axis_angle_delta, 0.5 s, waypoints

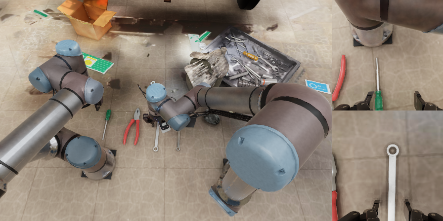R 211 69 27, 0 1 -100, 0 -100 -1, 42. L 220 379 151, -22 3 -98, 10 100 1, 67. Camera -172 10 935, 46 2 -89, 7 -100 1

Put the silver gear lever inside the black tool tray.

right position: 10.1 3.5 6.1; rotation: -0.01 0.00 -1.00 10.4; gripper: 4.2
left gripper: 6.8
